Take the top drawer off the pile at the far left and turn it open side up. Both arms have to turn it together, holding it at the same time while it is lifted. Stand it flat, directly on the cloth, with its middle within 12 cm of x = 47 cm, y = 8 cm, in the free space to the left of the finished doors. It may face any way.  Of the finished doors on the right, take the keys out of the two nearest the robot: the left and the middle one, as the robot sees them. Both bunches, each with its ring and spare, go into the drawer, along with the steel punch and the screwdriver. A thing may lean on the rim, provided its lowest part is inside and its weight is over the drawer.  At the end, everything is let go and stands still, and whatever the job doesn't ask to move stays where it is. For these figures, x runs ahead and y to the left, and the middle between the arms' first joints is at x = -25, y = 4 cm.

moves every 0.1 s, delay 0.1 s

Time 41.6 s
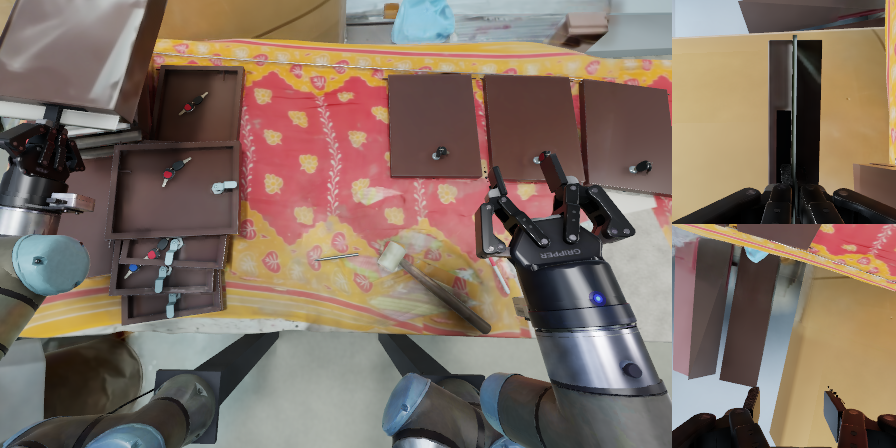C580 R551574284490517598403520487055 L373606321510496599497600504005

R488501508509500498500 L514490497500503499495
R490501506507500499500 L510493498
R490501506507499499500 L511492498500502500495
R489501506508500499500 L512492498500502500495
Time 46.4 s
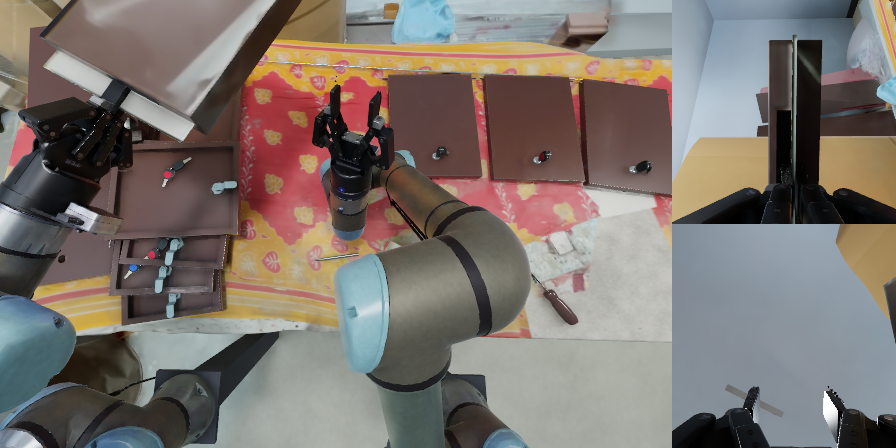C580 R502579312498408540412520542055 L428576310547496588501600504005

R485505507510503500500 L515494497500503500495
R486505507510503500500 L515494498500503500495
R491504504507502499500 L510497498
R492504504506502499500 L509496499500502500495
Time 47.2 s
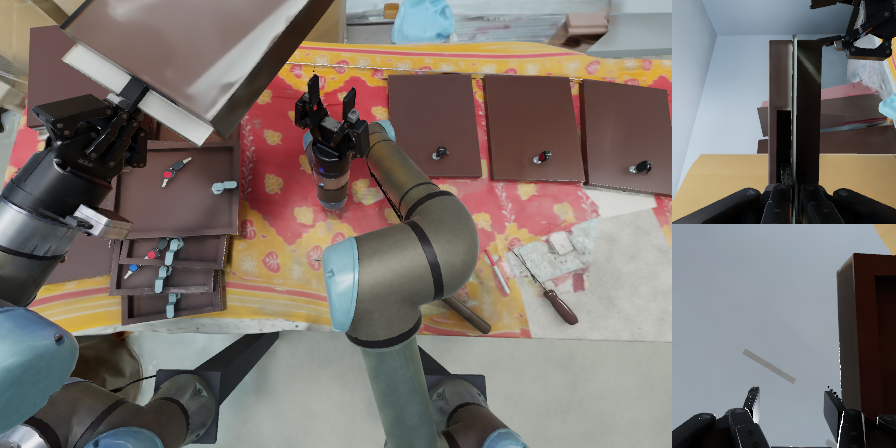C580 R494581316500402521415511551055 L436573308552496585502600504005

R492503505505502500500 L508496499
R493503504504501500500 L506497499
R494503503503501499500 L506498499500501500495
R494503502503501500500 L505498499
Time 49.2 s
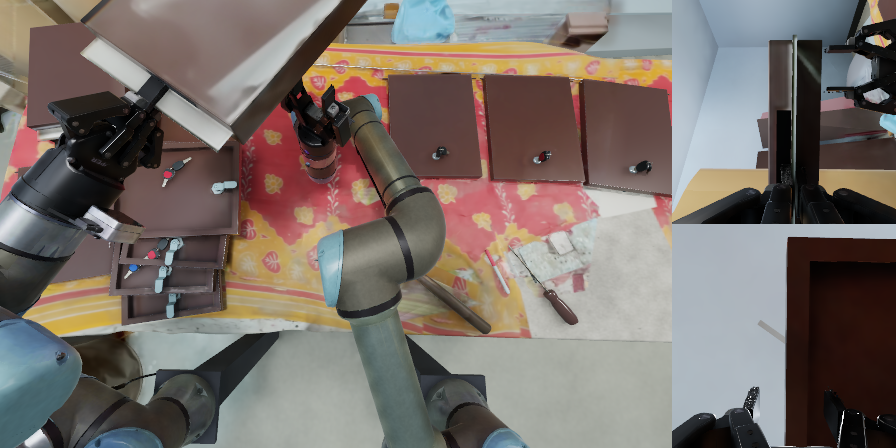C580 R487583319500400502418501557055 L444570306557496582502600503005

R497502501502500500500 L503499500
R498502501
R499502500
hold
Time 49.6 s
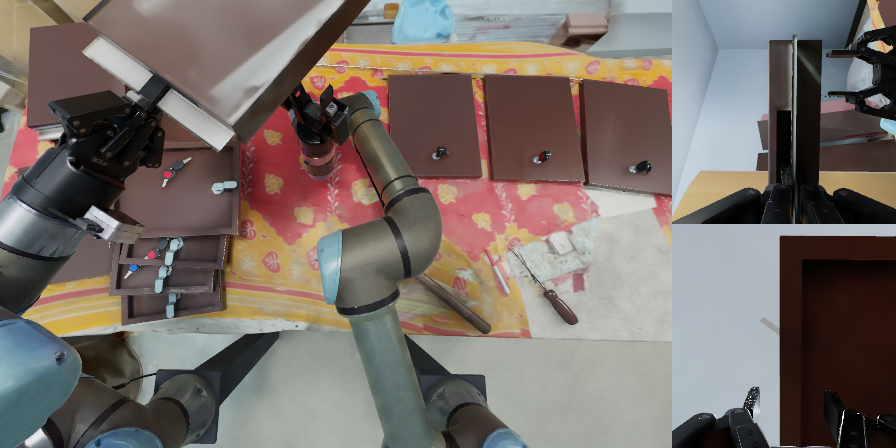C580 R487584320500400500418500557055 L445570306557496582502600503005

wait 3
R500494500
R500488501
R501483501
R501486500
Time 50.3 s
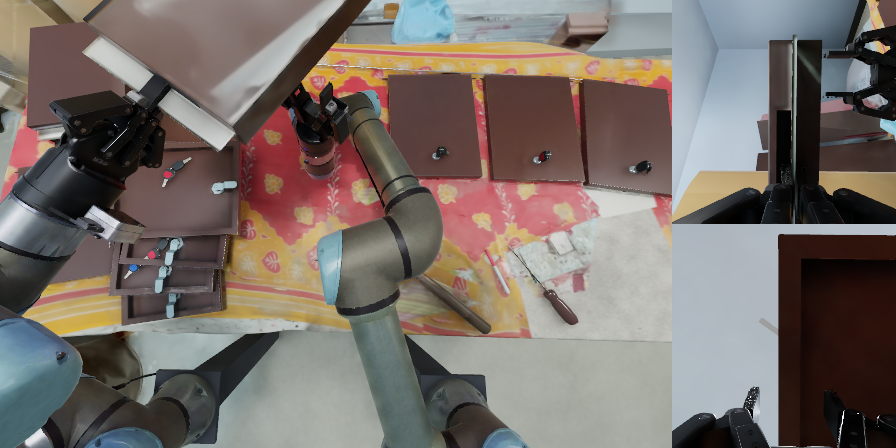C580 R486582320500400500418500557055 L445570306557496582502600503005

R501486500500501501500
R501485500
R501481500
R500480499
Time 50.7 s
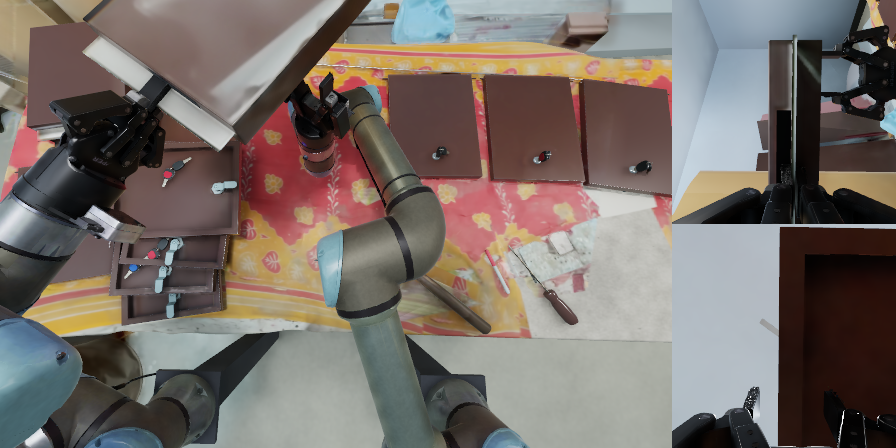C580 R487578320500400500419500558055 L445570306557496582502600503005

R500481500
R501483500
R501483500
R501482499
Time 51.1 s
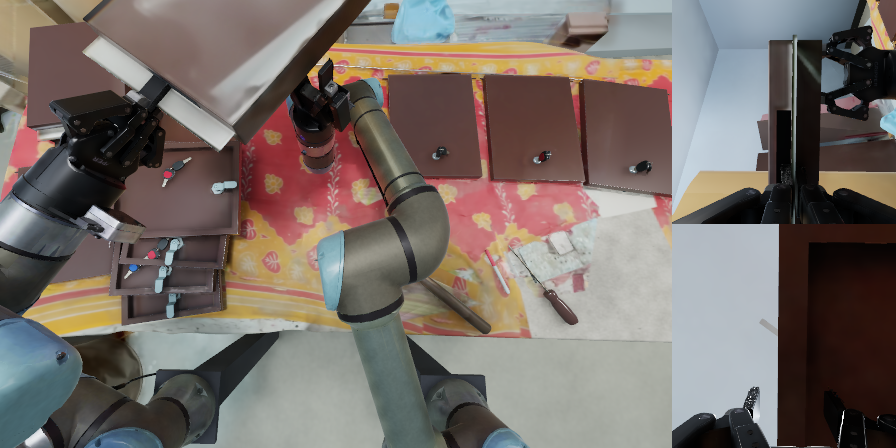C580 R487572320500400500419500558055 L445570306557496582502600503005

R501482499
R500488500500500500460
R500494500500500500460
R500497500500500500460
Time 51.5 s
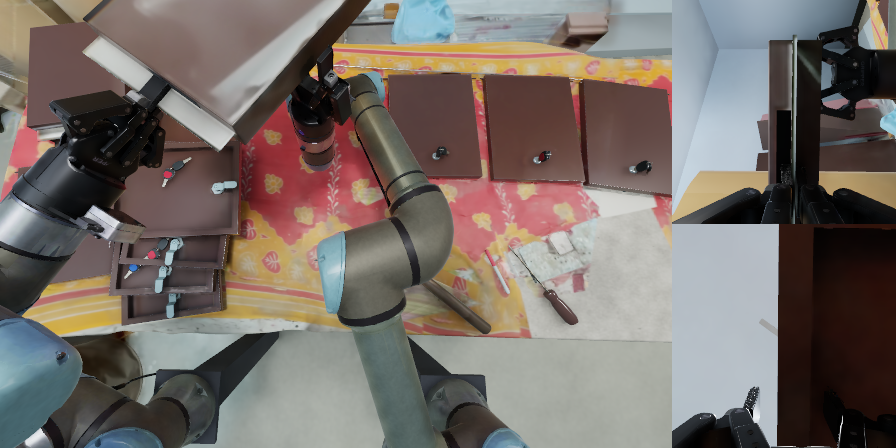C580 R487568320500400500419500558047 L445570306557496582502600503005

R501498499500500500461
R500497499500500500477
R500497499500500500478
R500498500501500500478
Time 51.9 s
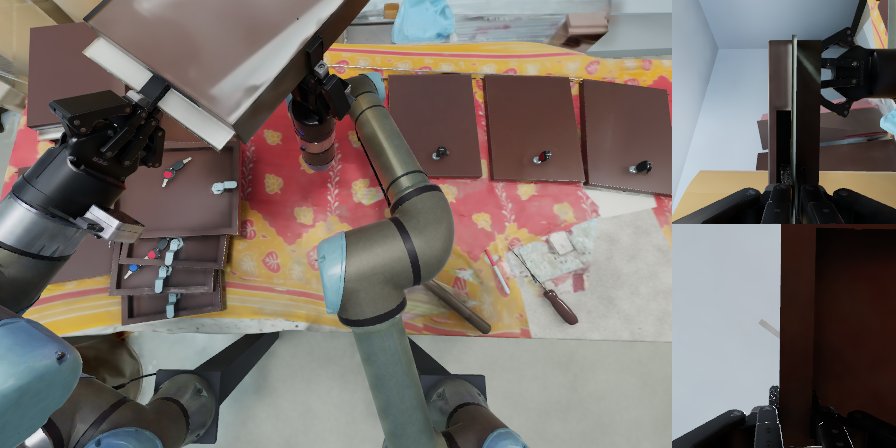C580 R487567320501400501419500558023 L445570306557496582502600503005

R500498500500500500478
hold
hold
hold
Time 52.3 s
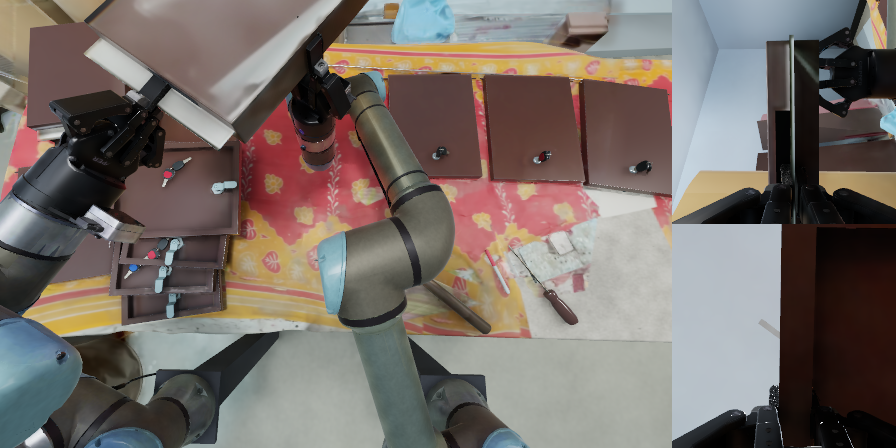C580 R487567320500400501419500558022 L445570306557496582502600503005

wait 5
R500500500498500497490 L500503500498500496495
R500500500496500493490 L500506499495500493495
R500498500492500488490 L502511499492500488495
R500496500490500485490 L503513498489500485495
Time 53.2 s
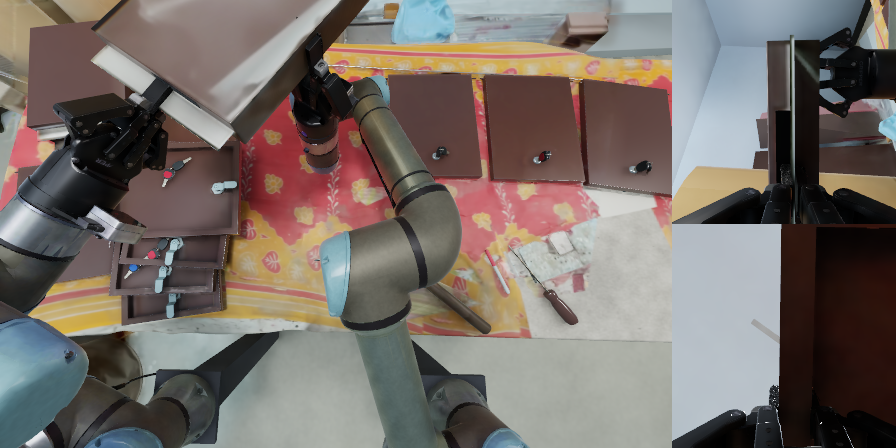C580 R487567320495400504419507558022 L445571306557496582508600499005

R500497500492500489490 L503510499492500488495
R500497500492500488490 L503510498492500488495
R500498501491500487490 L503512498491500487495
R499497501492500488490 L503510498492501489495
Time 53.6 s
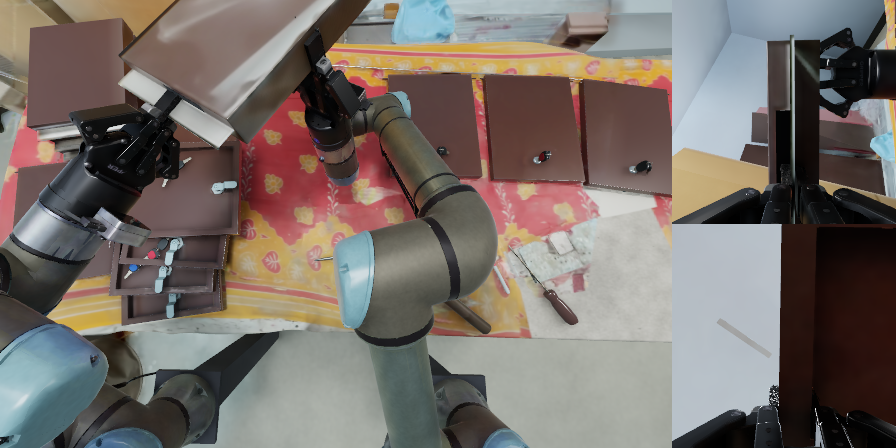C580 R486566321479404516421526556022 L446576306556496583524596488005

R499497501492500489490 L503509499491501489495
R499498502491500487490 L505511498490500487495
R500498501492500488490 L505510498491500488495
R498498501492500488490 L504511498492500488495
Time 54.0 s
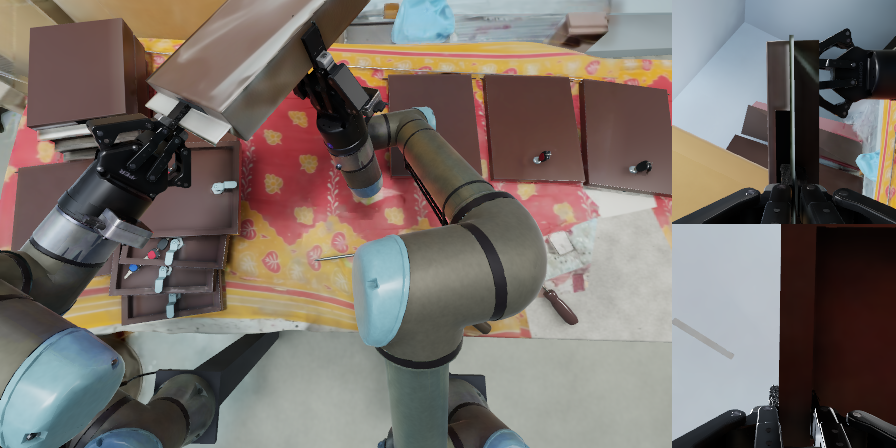C580 R486566322464411527427545552022 L447580305556497583539589477005

R498498502491500487490 L504511498491500487495
R498499502492500488490 L504510498492500488495
R498499502492500488490 L505510497491500489495
R497500502491500487490 L505511497490500487495
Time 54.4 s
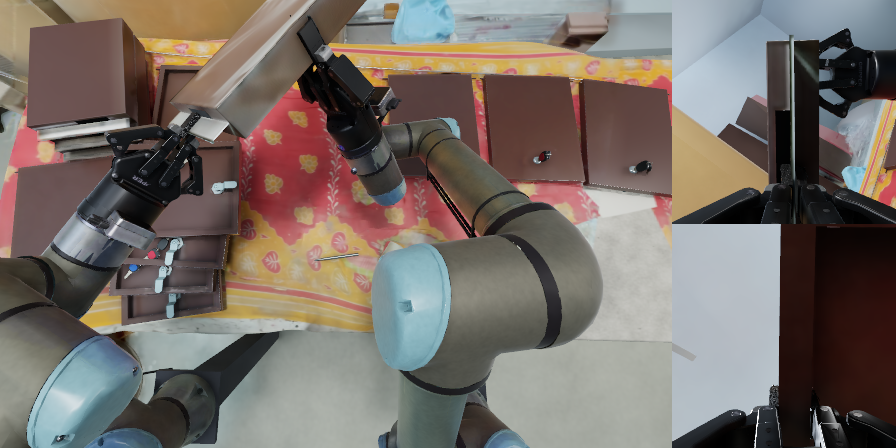C580 R485566322451420536435561546022 L449584304556497583551579468005

R498499502492500489490 L505509497492500489495
R498500501493500489490 L505509497492500488495
R497500502491500487490 L505510496491500487495
R498500502492500488490 L505508497491500488495
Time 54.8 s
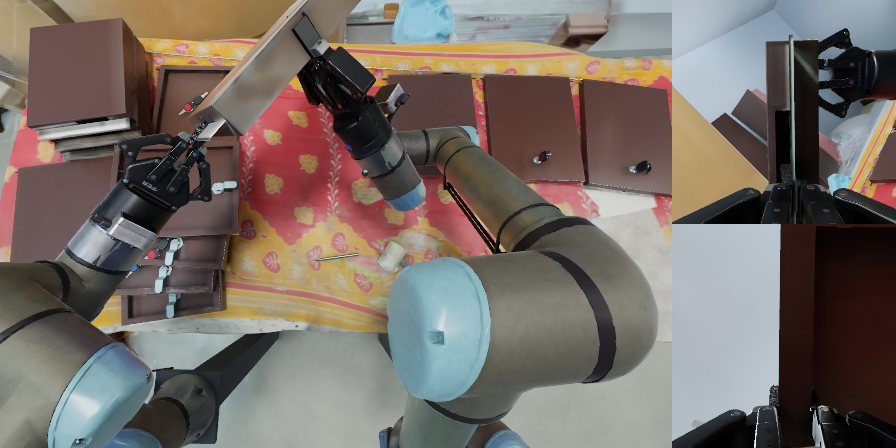C580 R484566323440433544445574538022 L451587303556498583562567460005

R497500502492500488490 L505508497492500488495
R497501503491500486490 L506509496490500487495
R498501502492500489490 L506508497492500489495
R497501502492500489490 L505507497491500489495
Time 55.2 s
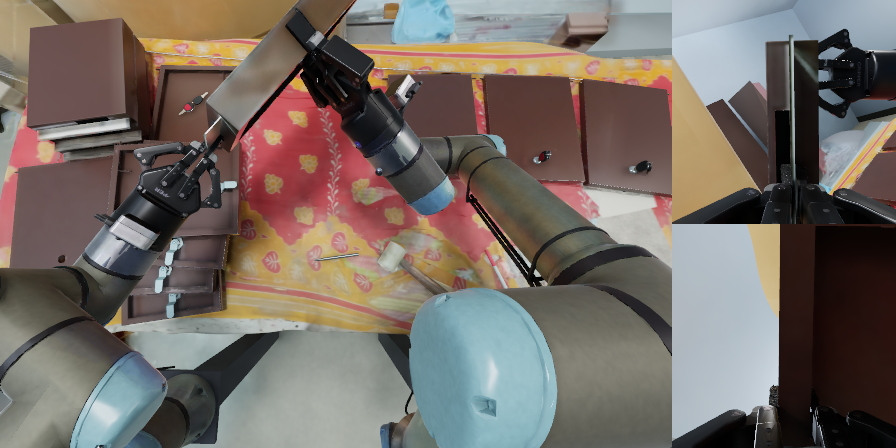C580 R482567325430450551459587528022 L453591301556499583572550452005

R496503503491500487490 L506509496490500486495
R495504504488500482490 L509511494487500482495
R495505504488500482490 L509511494487500482495
R495505504488500482490 L509510494487500482495
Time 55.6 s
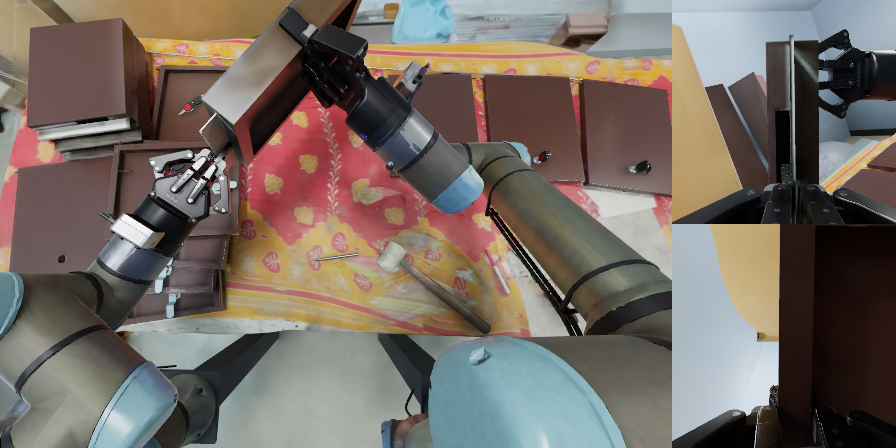C580 R480569326422470556475596516022 L456594300556500583579530447005

R495506504488500482490 L510509494487500482495
R495506504488500482490 L510508493487500482495
R495507504488500482490 L510508493486500482495
R494508504488500482490 L509507493486500482495
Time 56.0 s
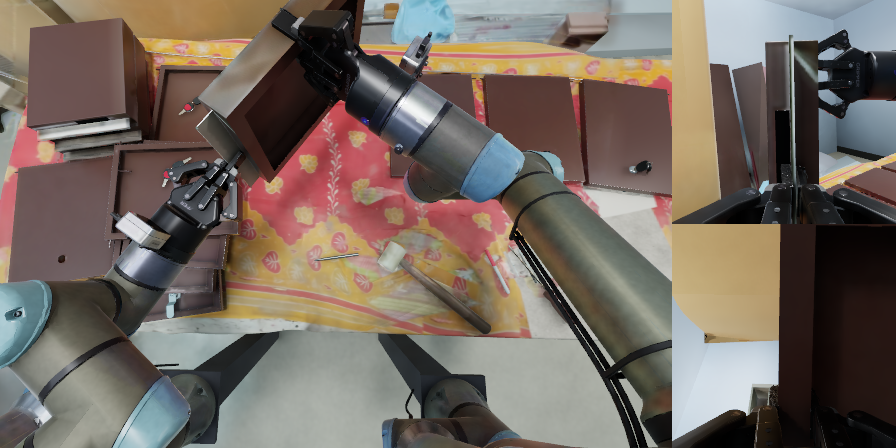C580 R478571328419499558498600500022 L460597297556500583583502444005

R495509504488500482490 L509507494487499482495
R495510504488500482490 L509506494487499482495
R495509504488500482490 L509505494487499482495
R495510504488500482490 L508504494487500482495
